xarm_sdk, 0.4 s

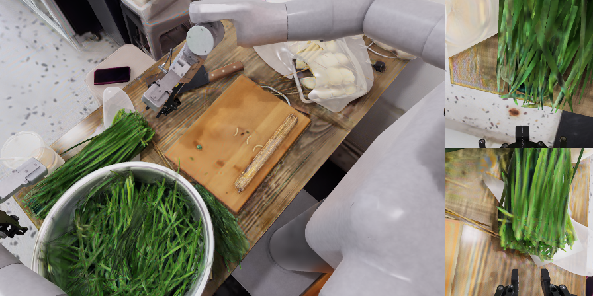R 542 84 87, 24 58 -78, 90 17 41, 27. L 570 512 66, 28 4 -96, -95 -14 -29, 0. Camera 141 236 751, 27 -27 -92, -72 -69 0
right.set_servo_cartesian([542.4, 83.5, 87.3, 152.2, -28.7, 115.1])
right.set_gripper_position(324)
left.set_servo_cartesian([570.1, 511.6, 66.2, -163.4, -0.1, -81.9])
left.set_gripper_position(0)

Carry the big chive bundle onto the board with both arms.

right.set_servo_cartesian([564.8, 100.5, 85.8, 150.6, -25.6, 114.9])
right.set_gripper_position(312)
left.set_servo_cartesian([569.9, 511.7, 66.0, -163.4, 0.0, -81.9])
